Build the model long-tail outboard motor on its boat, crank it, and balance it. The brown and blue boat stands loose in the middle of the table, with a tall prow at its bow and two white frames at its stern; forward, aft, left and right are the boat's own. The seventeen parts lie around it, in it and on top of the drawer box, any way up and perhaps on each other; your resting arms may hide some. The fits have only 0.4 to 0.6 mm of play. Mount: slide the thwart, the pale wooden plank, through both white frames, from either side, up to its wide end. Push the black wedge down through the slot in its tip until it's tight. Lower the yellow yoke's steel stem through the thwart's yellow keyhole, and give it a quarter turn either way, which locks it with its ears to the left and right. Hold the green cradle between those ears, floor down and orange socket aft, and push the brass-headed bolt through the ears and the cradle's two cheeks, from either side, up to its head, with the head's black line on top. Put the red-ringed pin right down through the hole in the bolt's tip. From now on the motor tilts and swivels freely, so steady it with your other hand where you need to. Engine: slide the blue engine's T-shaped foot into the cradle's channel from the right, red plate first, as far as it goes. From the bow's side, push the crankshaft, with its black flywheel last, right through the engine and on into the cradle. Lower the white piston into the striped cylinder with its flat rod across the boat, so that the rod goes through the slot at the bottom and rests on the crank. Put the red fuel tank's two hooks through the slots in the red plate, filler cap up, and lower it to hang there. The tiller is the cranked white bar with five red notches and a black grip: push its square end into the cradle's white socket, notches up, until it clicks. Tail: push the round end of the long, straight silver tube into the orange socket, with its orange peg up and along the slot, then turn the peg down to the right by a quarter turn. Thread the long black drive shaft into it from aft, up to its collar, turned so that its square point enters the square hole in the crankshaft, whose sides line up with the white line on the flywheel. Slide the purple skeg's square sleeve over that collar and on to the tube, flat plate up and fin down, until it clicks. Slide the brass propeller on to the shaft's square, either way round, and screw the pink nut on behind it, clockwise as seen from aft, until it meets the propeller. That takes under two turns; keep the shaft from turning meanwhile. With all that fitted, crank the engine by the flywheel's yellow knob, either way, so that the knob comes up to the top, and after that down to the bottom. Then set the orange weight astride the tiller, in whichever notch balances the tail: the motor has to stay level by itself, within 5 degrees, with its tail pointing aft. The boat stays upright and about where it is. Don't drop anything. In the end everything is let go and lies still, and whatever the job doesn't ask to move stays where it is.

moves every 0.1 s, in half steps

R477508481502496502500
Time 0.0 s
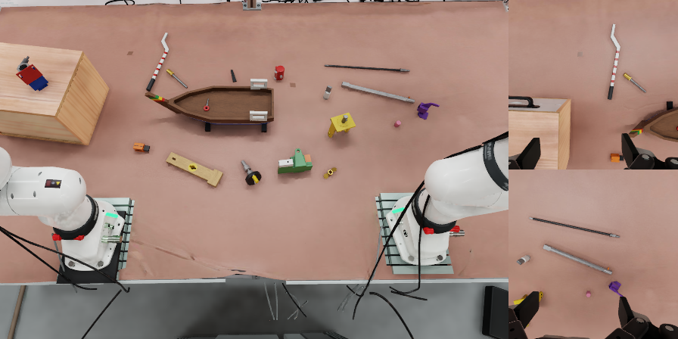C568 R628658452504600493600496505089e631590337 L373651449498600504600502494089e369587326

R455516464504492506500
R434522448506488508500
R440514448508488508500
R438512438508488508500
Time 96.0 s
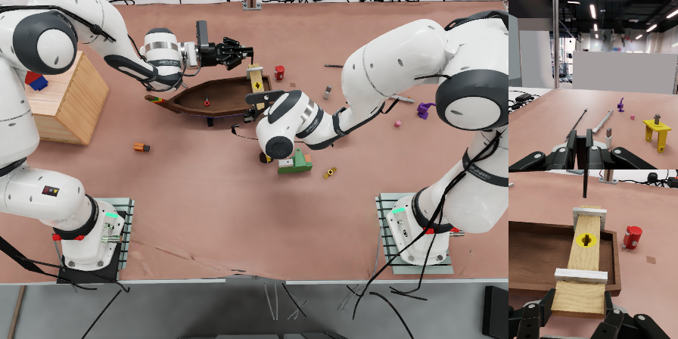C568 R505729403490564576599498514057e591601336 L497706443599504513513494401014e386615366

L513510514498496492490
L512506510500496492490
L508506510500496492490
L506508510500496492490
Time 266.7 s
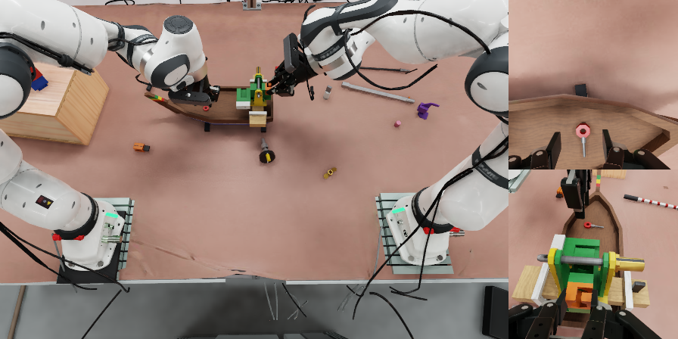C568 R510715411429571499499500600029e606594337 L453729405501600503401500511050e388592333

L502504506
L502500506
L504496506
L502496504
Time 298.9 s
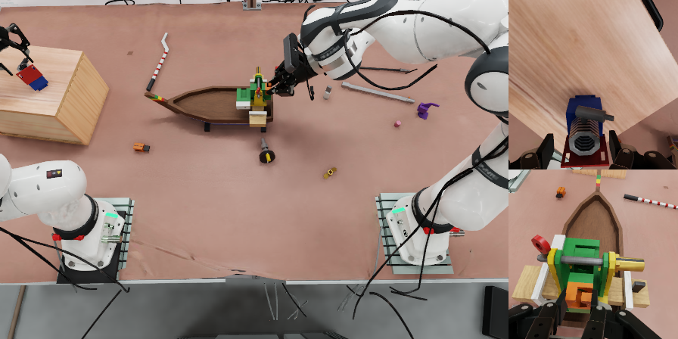C568 R510715411429571499499500600029e606594337 L325686407518596481571501570064e362586316

L506518500
L506516500
L506518500
L508520500
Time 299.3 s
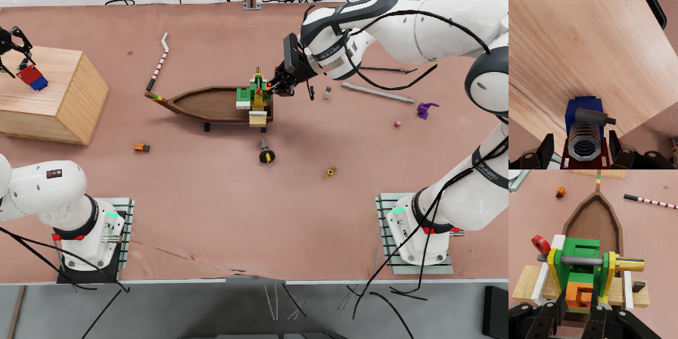C568 R510715411429571499499500600029e606594337 L325688407518597481571501570064e362586316

L508514500
L506510502
L506504504
L504502504
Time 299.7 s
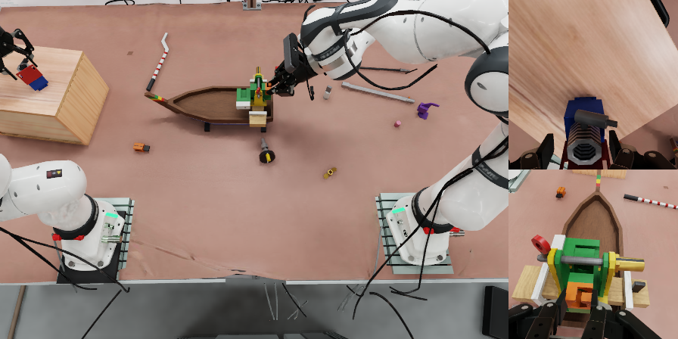C568 R510715411429571499499500600029e606594337 L326689406518597481571501570064e362586316

L504502504
L504502504
L504502504
L504502504
L504502504
L502502504
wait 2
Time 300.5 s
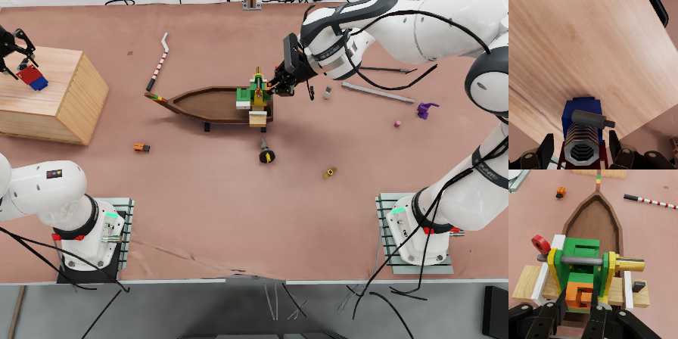C568 R510715411429571499499500600029e606594337 L326690407518597481571501570064e362586317

hold
hold
hold
hold
L500498502500500498460
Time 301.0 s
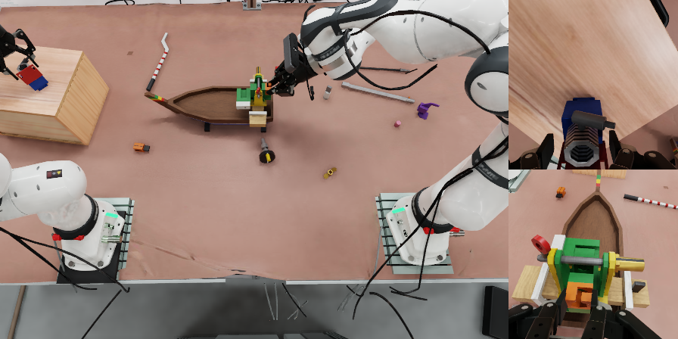C568 R510715411429571499499500600029e606594337 L326690407518596481571501570064e362586317

L500498502500500498460
L500498502500500498460
L500498502500500498460
L500498502500500498465
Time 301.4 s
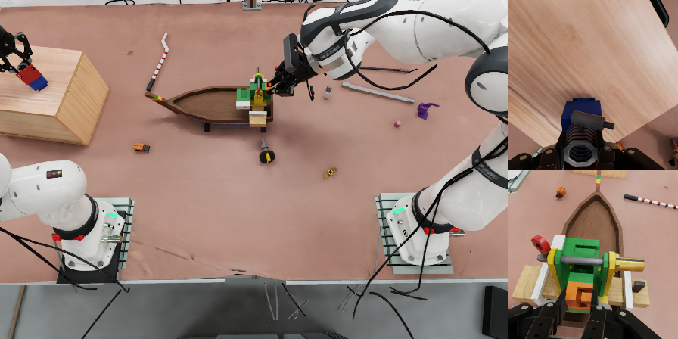C568 R510715411429571499499500600029e606594337 L326690407518596481571501570035e362586317

L500498502500500498465
L500498502500500500465
hold
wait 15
L500488498
